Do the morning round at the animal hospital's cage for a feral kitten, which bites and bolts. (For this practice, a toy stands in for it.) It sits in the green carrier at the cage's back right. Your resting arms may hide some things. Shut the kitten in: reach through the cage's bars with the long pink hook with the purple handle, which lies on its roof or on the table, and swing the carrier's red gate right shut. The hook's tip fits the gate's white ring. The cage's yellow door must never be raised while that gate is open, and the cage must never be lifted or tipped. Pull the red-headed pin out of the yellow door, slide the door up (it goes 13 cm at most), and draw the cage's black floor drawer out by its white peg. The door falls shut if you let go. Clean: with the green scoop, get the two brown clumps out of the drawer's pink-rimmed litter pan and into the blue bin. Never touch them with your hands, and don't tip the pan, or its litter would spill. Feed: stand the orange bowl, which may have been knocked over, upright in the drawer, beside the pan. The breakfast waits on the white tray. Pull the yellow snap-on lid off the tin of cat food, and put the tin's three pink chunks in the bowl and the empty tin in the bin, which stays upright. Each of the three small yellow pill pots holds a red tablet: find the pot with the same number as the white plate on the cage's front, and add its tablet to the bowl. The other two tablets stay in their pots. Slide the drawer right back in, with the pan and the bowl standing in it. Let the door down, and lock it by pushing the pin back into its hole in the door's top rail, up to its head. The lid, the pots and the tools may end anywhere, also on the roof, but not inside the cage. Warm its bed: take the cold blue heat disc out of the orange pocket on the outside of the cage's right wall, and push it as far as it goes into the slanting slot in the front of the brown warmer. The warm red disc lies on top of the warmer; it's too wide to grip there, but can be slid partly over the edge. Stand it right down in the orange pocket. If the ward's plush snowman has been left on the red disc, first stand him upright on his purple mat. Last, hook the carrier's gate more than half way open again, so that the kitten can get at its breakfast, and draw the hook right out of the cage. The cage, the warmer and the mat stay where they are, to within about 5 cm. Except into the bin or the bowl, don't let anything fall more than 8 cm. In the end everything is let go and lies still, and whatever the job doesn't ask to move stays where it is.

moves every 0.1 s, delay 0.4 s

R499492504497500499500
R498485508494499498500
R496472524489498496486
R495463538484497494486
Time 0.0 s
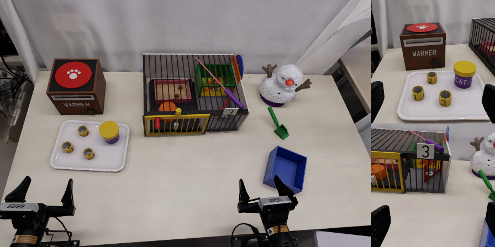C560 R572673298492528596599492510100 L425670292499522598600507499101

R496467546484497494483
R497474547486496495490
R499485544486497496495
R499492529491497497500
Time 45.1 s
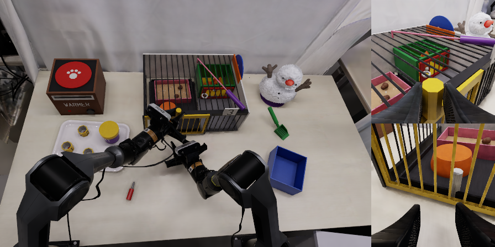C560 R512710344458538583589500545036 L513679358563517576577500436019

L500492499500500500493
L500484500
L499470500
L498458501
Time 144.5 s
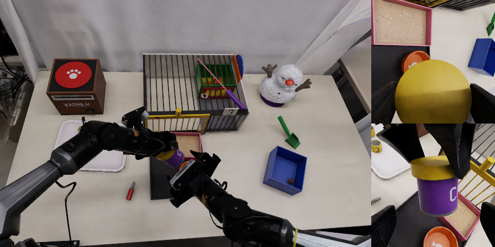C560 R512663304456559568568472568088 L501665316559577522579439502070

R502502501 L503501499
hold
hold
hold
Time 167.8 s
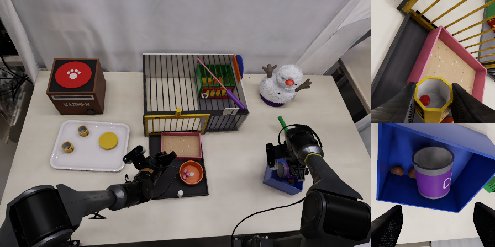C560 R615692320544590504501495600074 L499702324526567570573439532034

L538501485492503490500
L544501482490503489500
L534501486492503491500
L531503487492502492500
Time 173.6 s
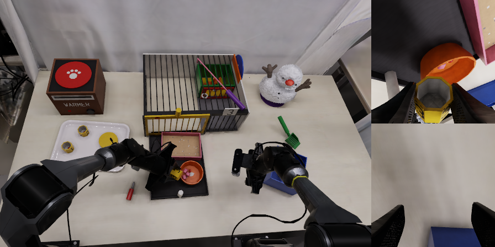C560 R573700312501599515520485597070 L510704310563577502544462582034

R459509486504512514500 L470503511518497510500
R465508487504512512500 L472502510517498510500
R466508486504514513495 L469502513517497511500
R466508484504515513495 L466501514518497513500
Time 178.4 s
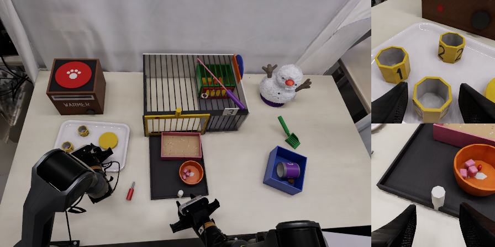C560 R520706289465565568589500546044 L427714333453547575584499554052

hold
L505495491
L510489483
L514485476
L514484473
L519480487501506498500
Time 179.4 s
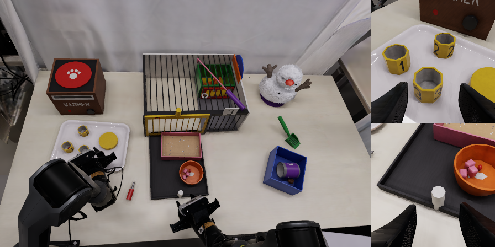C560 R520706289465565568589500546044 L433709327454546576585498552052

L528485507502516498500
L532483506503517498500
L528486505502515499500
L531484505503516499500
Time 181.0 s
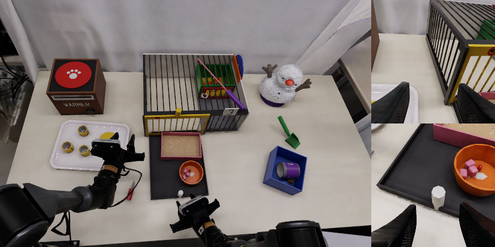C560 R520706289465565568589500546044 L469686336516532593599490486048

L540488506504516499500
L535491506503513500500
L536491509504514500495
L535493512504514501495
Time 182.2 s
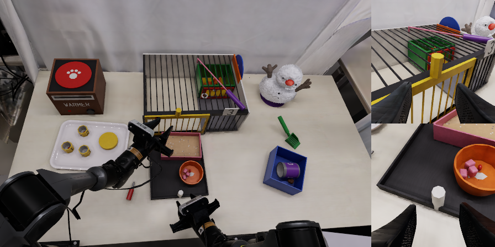C560 R520706289465565568589500546044 L501676343557518580582496443044

L506500510
L506500510500502501500
L505500509
L503500507
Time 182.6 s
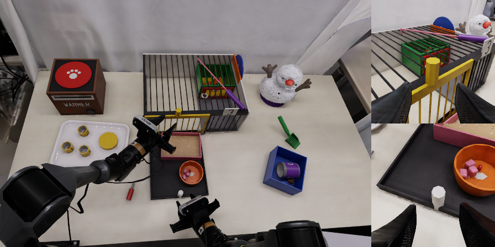C560 R520706289465565568589500546044 L504676346561517578579499439044

L501500505
L500500504
L500500504
L500500504
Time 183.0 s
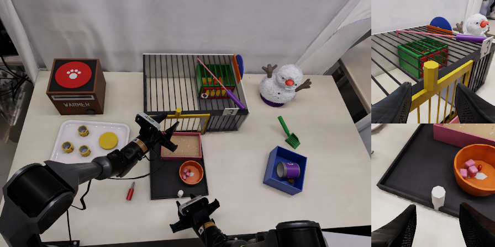C560 R520706289465565568589500546044 L506676348563517576577500436044

L500500502
hold
hold
hold
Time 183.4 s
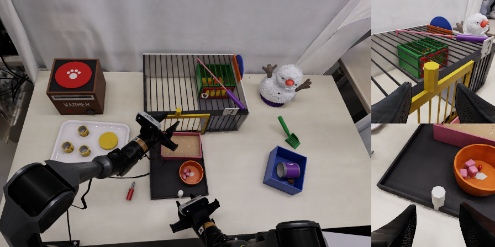C560 R520706289465565568589500546044 L506676349563517576577500437044

R496509511 L509502511
R492518522 L517504522500501499500
R490518523 L518505522
R488512518 L513505517
R490506512 L508504510
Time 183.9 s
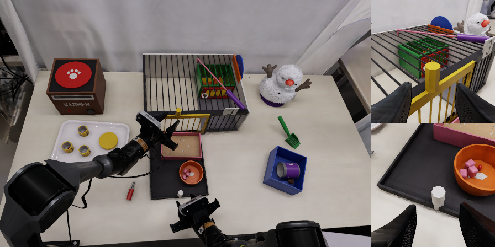C560 R519707289465565568589500546044 L506676350562518576577500437044

R493503509 L506502507
R495501507 L504501504
R496500506 L502501503
R497499504 L501500501
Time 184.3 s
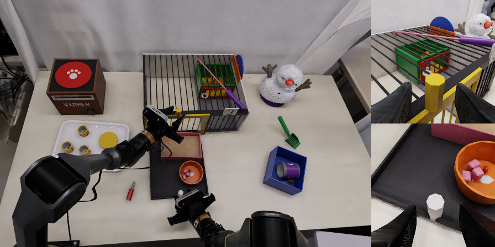C560 R518713294465566567588499547044 L511678356563517576577499436044

R497498503
R497498503500501501493 L501500500501500500493
R497498503500501501493 L501499500501500500493
R498498503500501501486 L501499500501500500486
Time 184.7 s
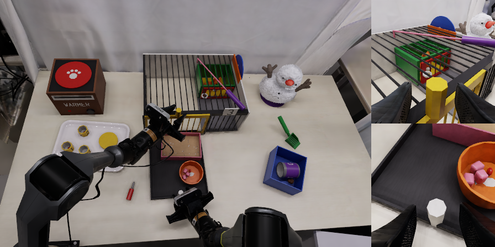C560 R517714296465566567588499547044 L512679358563517576577499436044

R499499502500501501486 L501498499501500500486
R500499501500500500486 L501498500501500500486
R499499500500500500486 L501499500501500500486
R499499500500500500487 L500498500500500500487
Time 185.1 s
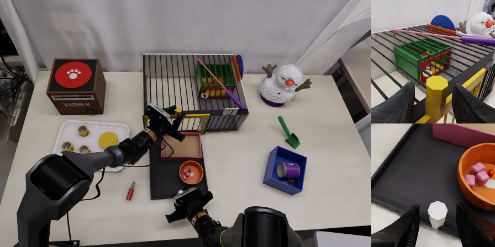C560 R516714296465565567588500547035 L512679358563518576577499436035

R500499500500500500490 L499499501500500500489
R500499500500500500493 L499499501500500499493
R500500500500500500493 L499499501500500499493
L499491500500500500493
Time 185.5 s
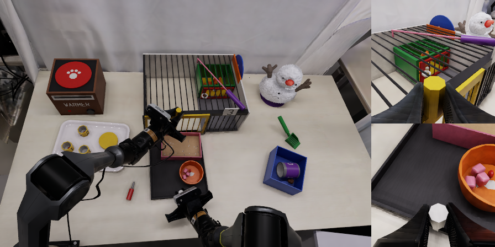C560 R516714296465565567589500546017 L513679358563518576577499436018

L499484500
L499470500
L499458500
L499458500
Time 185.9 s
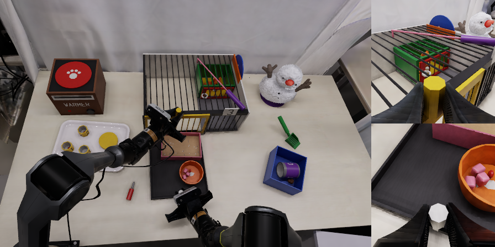C560 R516714296465565567589500546017 L513679358563518576577500436018

R499499505 L499456500
R498499511 L499454500
R499499513 L499458500
R497499524 L499460500
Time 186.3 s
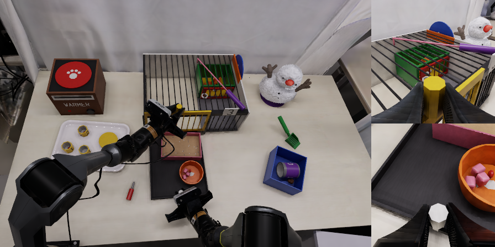C560 R516714296465565567589500546017 L513671358563518575577500436018

R495499534501500500490 L499463500
R495499543 L499473500
R494499545 L499482500
R495499546504499501490 L499490500
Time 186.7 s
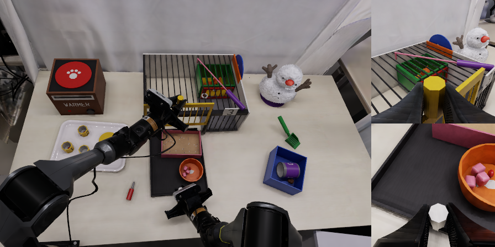C560 R516714300466566567589500546017 L513660358563519575577500436018

R495499545505499502490 L500492500
R495499546508499503490 L500493500
R495498546509499504490 L500494500
R495498547510499504490 L500496500
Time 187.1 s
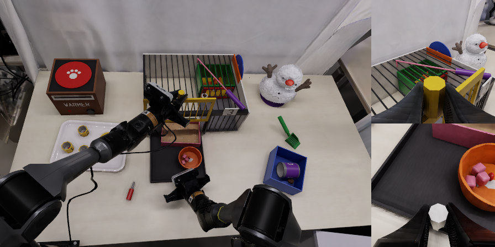C560 R514714313466566567590501544017 L513653358563519575577500436018

R496498547510499504490 L500496501
R496498547510499505490 L500497500
R497498547511499505490 L500497500
R496498547511499505490 L500497500
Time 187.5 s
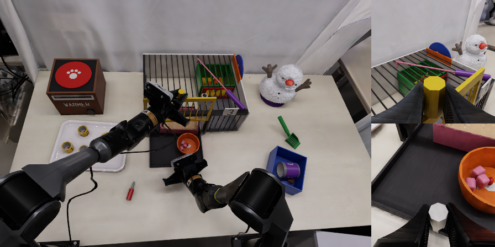C560 R512714327464560571589500545017 L513653358563519575577500436018

R496498547511500504490 L500498500
R497498545510500504490
R497498544509499504490
R498498536507499503490
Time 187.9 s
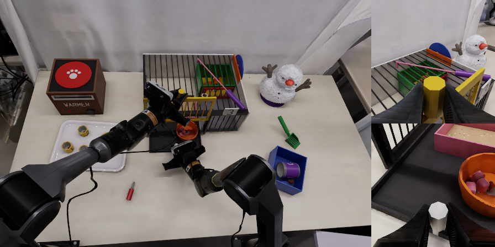C560 R511713342461551576589501545017 L513652358563519575577500436018

R499499527505499502490
R499499520503499501490
R498500518
R499500512
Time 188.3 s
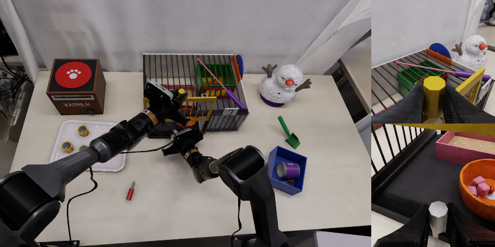C560 R509713357459542581589501545017 L513652358563519576577500436018

R499500507
R499500503501500500520
R499500502501500500520
R500500501501500500514
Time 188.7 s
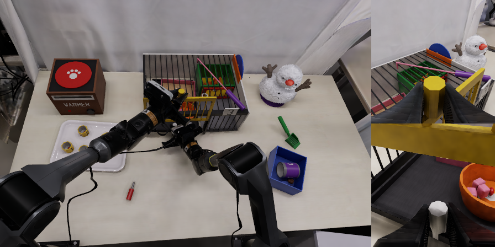C560 R509713363458540582589501545017 L513652358563518576577500436018

hold
hold
hold
R503497491
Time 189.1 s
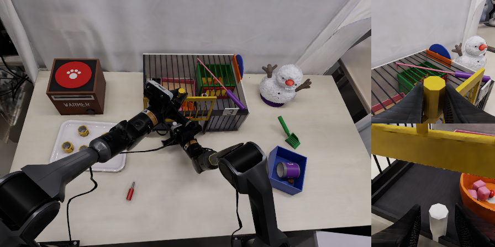C560 R508713364458539582589500546036 L513652358563518576577500436018

R506493481
R507492472
R505490471
R502490474
R500492477
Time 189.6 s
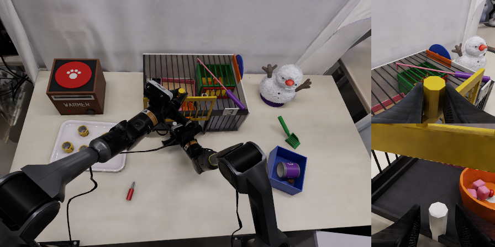C560 R509713363458539582589500545036 L513652358563518576577500436018

R500493480
R499495483
R499495485
R499496487
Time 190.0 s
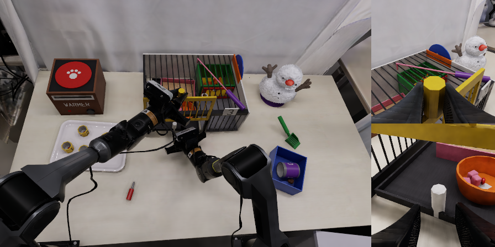C560 R512711356459539582589499545036 L513652358563518576577500436018

R499496487
R499496487
R499496488
R499496491
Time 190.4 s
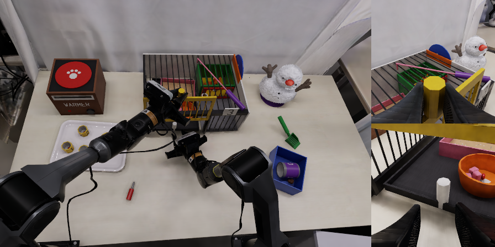C560 R512710351459539582589499545036 L513652358563518576577500436018

R499497494
R499497495
R499498495
R499498495
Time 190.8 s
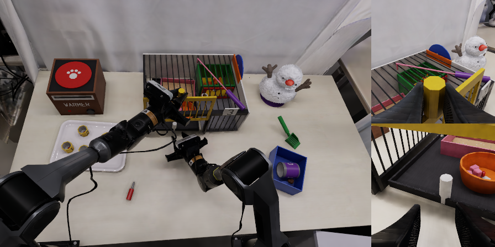C560 R513709349459539583589499545036 L513652358563518576577500436018

R498498496
R499498497
R499499498
hold
hold
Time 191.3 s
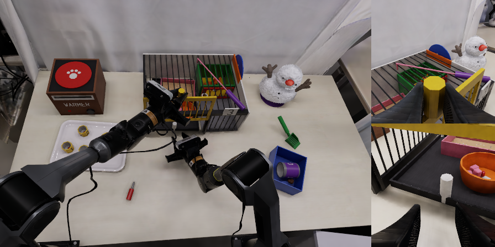C560 R513709348459539583589499545036 L513652358563518576577500436018

hold
hold
R502498497499501502500 L501515500500500500483
R504497494498502503500 L502530499
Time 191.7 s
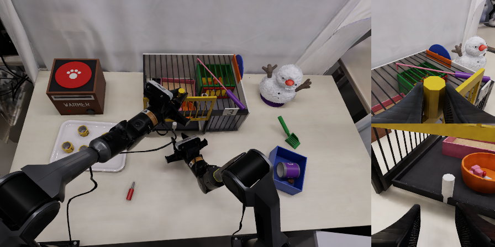C560 R512708347458539582589499545036 L513652358563518576577500436018

R503497495498502503500 L502528499
R506490493496503507500 L502535499
R509482490494505512500 L502540499
R508486491495504510500 L502533499
R508487489493504512500 L502536499
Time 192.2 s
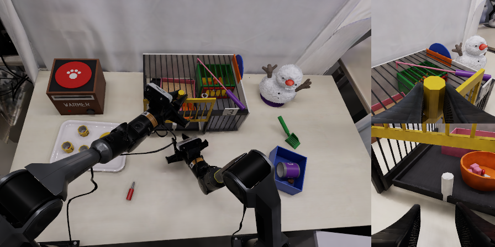C560 R513708346459539582590502544036 L513655358563517576577500436018

R510486486492504514500 L502541499
R512482481490505517500 L502540499
R514481480489505518500 L502535499
R510489486492504512500 L502522499
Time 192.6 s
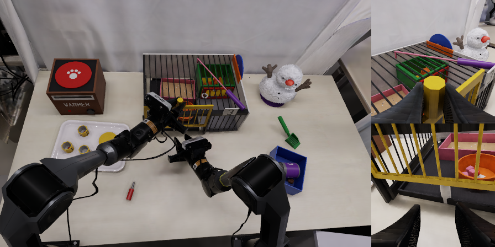C560 R515703344458537583591513540036 L513664358563516576577500436018

R509492487492503511500 L502516499
R509493487493503509500 L502512499
R510493486493503510500 L502511499
R507497491495502506500 L502510499
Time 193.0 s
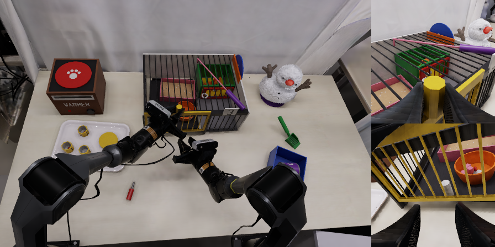C560 R518696339456537582589532533036 L513674358563516576577500436018

R506499492495502505500 L502508499
R506499493495501504500 L502508499
R506499492495501505500 L502507499
R506500493496501504500 L502507499
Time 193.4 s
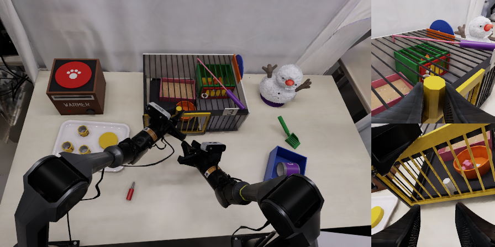C560 R521691334455537581585547526036 L513677358563516576577500436018

R505500493496501504500 L501507499
R506499494496502504500 L501506499
R505499494496501503500 L501506499
R504501496497501501500 L501505499
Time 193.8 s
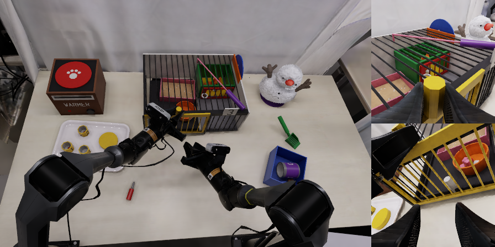C560 R523690332454537581582553522036 L513677358563516576577500436018

R503504498 L501505499
R502504500 L501504499499501501525
R501504500 L501504499499501501525
R502504500 L501504499499501501520
